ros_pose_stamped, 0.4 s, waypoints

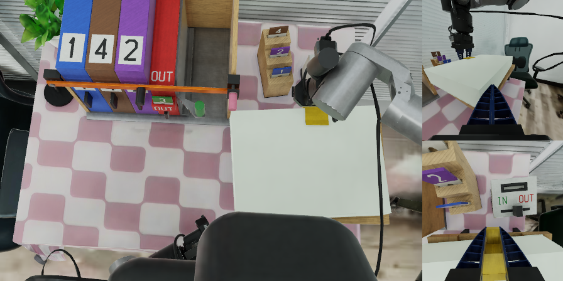R 461 -181 112, 26 0 -96, 3 -100 0, 28. L 171 -46 113, 52 -85 0, -85 -52 0, 0. Camera 96 33 1106, 25 1 -97, 5 -100 0
right_pose: {position: {x: 0.4610, y: -0.1809, z: 0.1118}, orientation: {x: 0.991, y: 0.016, z: 0.132, w: 0.000}}
right_gripper: {position: 0.0279}
left_pose: {position: {x: 0.1714, y: -0.0456, z: 0.1135}, orientation: {x: 0.617, y: -0.346, z: 0.616, w: 0.346}}
left_gripper: {position: 0.0000}

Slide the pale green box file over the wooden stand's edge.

right_pose: {position: {x: 0.4577, y: -0.1372, z: 0.1110}, orientation: {x: 0.992, y: 0.014, z: 0.129, w: -0.004}}
right_gripper: {position: 0.0139}
left_pose: {position: {x: 0.1732, y: -0.0453, z: 0.1136}, orientation: {x: 0.616, y: -0.345, z: 0.618, w: 0.346}}
